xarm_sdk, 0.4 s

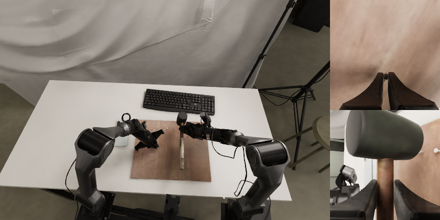R 338 -63 126, 38 79 -48, 0 -52 -86, 19. L 284 71 36, 1 -44 -90, 44 -80 40, 6. Camera -104 15 946, 56 2 -83, 5 -100 1
right.set_servo_cartesian([338.2, -63.0, 126.3, -119.2, -11.2, -19.1])
right.set_gripper_position(158)
left.set_servo_cartesian([283.6, 71.1, 36.1, 155.8, 10.8, 23.9])
left.set_gripper_position(47)

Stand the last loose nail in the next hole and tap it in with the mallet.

right.set_servo_cartesian([338.2, -63.0, 126.2, -119.4, -11.1, -19.1])
right.set_gripper_position(0)
left.set_servo_cartesian([294.3, 64.3, 59.8, 157.0, -7.2, 11.9])
left.set_gripper_position(0)
